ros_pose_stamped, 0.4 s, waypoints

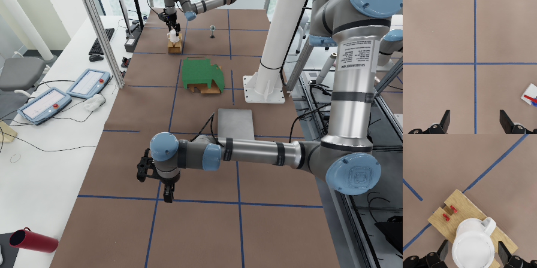R 660 -504 119, 0 0 -100, 70 -71 0, 88. L 506 812 233, 4 -1 -100, -3 -100 1, 88. Camera 378 1109 1013, 2 -58 -82, -100 -4 -1
right_pose: {position: {x: 0.6603, y: -0.5041, z: 0.1192}, orientation: {x: 0.926, y: 0.378, z: 0.000, w: 0.000}}
right_gripper: {position: 0.0878}
left_pose: {position: {x: 0.5058, y: 0.8124, z: 0.2331}, orientation: {x: 1.000, y: -0.013, z: 0.020, w: 0.007}}
left_gripper: {position: 0.0878}

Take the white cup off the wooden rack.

right_pose: {position: {x: 0.6593, y: -0.5050, z: 0.1137}, orientation: {x: 0.927, y: 0.374, z: -0.002, w: 0.001}}
